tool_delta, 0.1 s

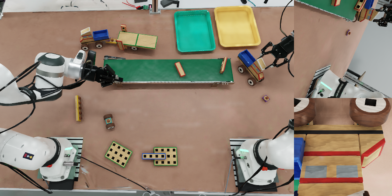R 604 885 484, -61 71 -35, 47 -3 -88, 63. L -157 753 341, 94 33 -12, 34 -85 40, 0. Camera 1024, -4 95 31, 100 4 0

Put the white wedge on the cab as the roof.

R501504501499500499520 L508493490505501502540
